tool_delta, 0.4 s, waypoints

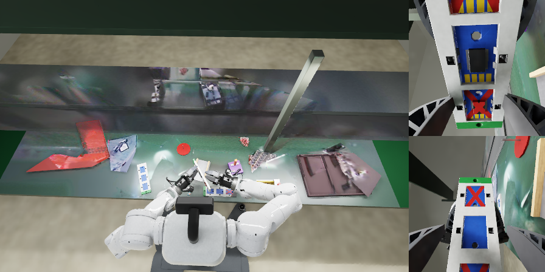R 11 1240 451, -94 0 35, 0 100 0, 76. L -56 1239 497, 67 0 74, 0 100 0, 62. Camera 1377, 0 86 51, 100 1 0

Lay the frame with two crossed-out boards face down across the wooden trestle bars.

R486499519500500500501 L500500500500500500485
